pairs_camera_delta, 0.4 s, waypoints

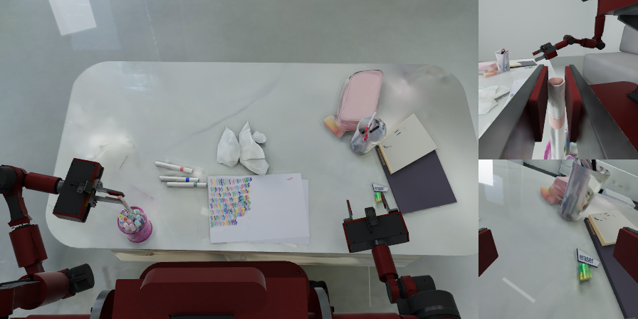R 368 123 1288, -2 -69 72, 95 -23 -19, 92. L -322 101 1176, 98 18 -9, -20 89 -40, 12. Camera 1319, 0 -43 -90

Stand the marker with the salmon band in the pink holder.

R: rotation rx=+0.1 ry=+0.0 rz=+0.0 | L: position x=-1 y=+10 z=+23 rotation rx=-0.1 ry=-0.2 rz=-0.1 grip=-12
